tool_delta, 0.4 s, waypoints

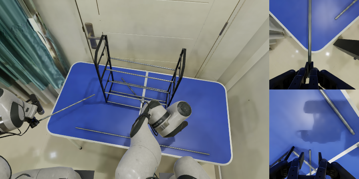R 180 1035 359, -13 97 18, -80 0 -59, 40. L -544 986 329, 1 100 1, 60 0 -80, 8. Camera 1130, 2 87 49, 100 -2 0

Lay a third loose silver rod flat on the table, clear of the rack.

R500500500500500500499 L587452577510520435492
